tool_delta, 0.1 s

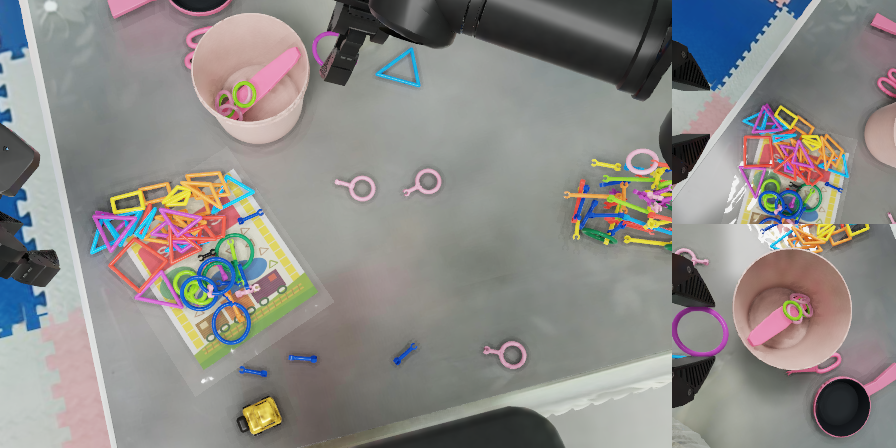R 0 956 414, -22 98 2, 17 1 99, 47. L -330 916 173, 1 98 18, 76 11 -64, 41. Camera 1110, 0 98 21, 100 0 0

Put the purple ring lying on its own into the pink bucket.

R558487512501506496455 L500500500500500500501
